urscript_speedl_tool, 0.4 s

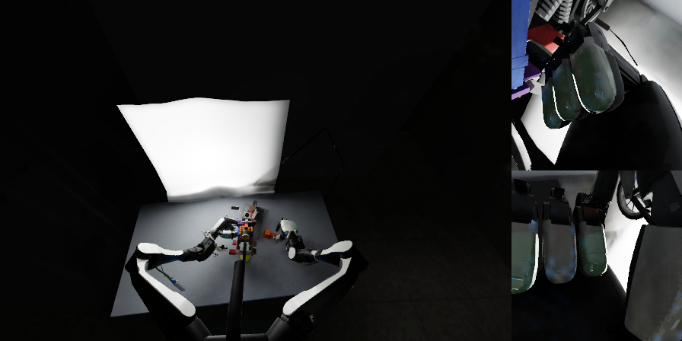R 129 1144 459, -83 49 25, -28 1 -96, 23, tips 44 95 65, 48 50 72, 19 76 -1, 32 72 -13, 47 73 -29. L -73 1051 445, 98 -21 5, 1 25 97, 18, tips 15 -93 65, 20 -51 71, 9 -76 -4, 27 -74 -14, 44 -77 -30. Camera 1200, 1 78 63, 100 -1 0

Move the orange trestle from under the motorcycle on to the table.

speedl(in_tool([0.000, 0.000, 0.000, 0.00, 0.00, 0.00]), a=5) # right
rq_move(179) # right
set_thumb([0.000, 0.000, 0.000]) # right
set_index([0.000, 0.000, 0.000]) # right
set_middle([0.000, 0.000, 0.000]) # right
set_ring([0.000, 0.000, 0.000]) # right
set_little([0.000, 0.000, 0.000]) # right
speedl(in_tool([0.012, -0.002, -0.004, 0.03, -0.01, 0.06]), a=5) # left
rq_move(255) # left
set_thumb([0.000, 0.000, 0.000]) # left
set_index([0.000, 0.000, 0.000]) # left
set_middle([0.000, 0.000, 0.000]) # left
set_ring([0.000, 0.000, 0.000]) # left
set_little([0.000, 0.000, 0.000]) # left
